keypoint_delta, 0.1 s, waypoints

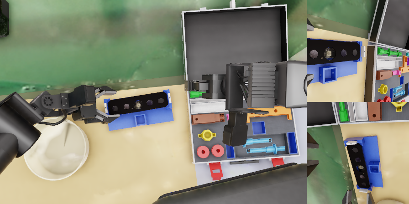R 101 712 154, -51 84 20, -86 -49 -12, 18. L -117 826 121, 76 65 11, 15 -1 -99, 64. Camera 904, 0 99 15, 100 0 0

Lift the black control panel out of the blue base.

R500500500500500500500500500 L501500500501501497500500506
